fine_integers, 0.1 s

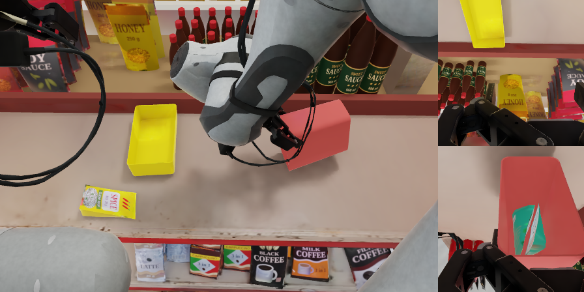R 415 -147 123, 14 -70 -70, 98 21 -1, 76. L 343 302 400, 48 3 -88, -3 100 1, 88. Camera -106 3 716, 62 3 -78, 3 -100 -2
41525,-14721,12251,15403,19032,-6572,7648,34333,30240,39968,-336,26431,284,8759

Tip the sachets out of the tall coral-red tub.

41724,-14501,12313,15185,18736,-6790,3641,34333,30240,39968,-337,26431,284,8760
